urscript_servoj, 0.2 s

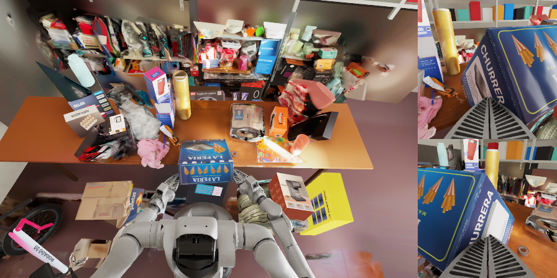R joints -131 -36 26 -145 33 -16 17, 400 -180 220, 79 51 -36, 55 -84 2, 0. L joints 138 36 -10 -153 -22 13 3, 365 141 211, 86 -38 -35, -41 -91 -2, 0. Camera -113 -27 1400, 53 0 -85, 2 -100 2
servoj([-2.2798, -0.6332, 0.4502, -2.5265, 0.5674, -0.2837, 0.2972]) # right
rq_move(255) # right
servoj([2.4028, 0.6295, -0.1740, -2.6635, -0.3891, 0.2303, 0.0568]) # left
rq_move(255) # left

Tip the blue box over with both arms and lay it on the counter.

servoj([-2.3585, -0.5914, 0.3989, -2.4873, 0.4977, -0.1522, 0.3338]) # right
servoj([2.4619, 0.6249, -0.1144, -2.5807, -0.3208, 0.0799, 0.0269]) # left
